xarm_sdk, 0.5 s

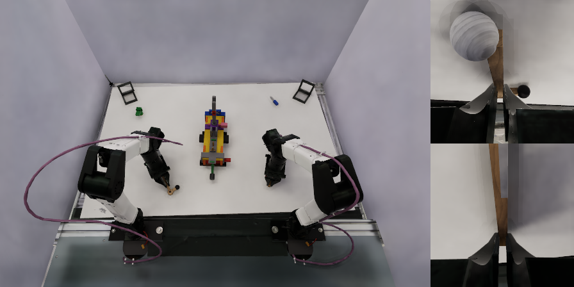R 189 -223 21, 0 0 -100, -23 -97 0, 9. L 188 211 18, -16 -15 -98, 47 -88 6, 10. Camera -184 -1 961, 51 1 -86, 0 -100 -1
right.set_servo_cartesian([189.0, -222.8, 21.1, 180.0, 0.0, -13.2])
right.set_gripper_position(78)
left.set_servo_cartesian([188.4, 211.2, 18.2, 176.5, 12.3, 27.5])
left.set_gripper_position(86)

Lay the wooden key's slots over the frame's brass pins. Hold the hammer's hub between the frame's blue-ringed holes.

right.set_servo_cartesian([189.2, -222.4, 54.8, 179.9, 0.1, -13.2])
right.set_gripper_position(0)
left.set_servo_cartesian([186.8, 211.6, 50.6, 176.7, 12.5, 27.6])
left.set_gripper_position(0)
